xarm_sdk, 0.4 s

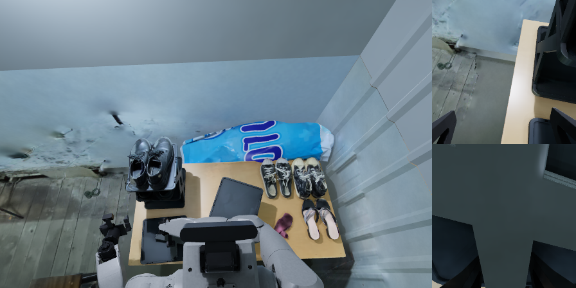R 307 267 27, 16 1 -99, -10 99 -1, 44. L 322 513 214, 77 14 -62, 19 -98 2, 89. Camera 69 4 1436, 48 -1 -87, -4 -100 -1
right.set_servo_cartesian([306.8, 266.9, 27.2, -179.6, 8.9, -174.2])
right.set_gripper_position(416)
left.set_servo_cartesian([322.5, 512.9, 213.6, 178.4, -51.5, 12.4])
left.set_gripper_position(845)

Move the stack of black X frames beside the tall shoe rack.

right.set_servo_cartesian([306.9, 265.0, 39.0, -179.5, 8.9, -174.2])
right.set_gripper_position(0)
left.set_servo_cartesian([322.4, 512.8, 213.8, 178.4, -51.5, 12.4])
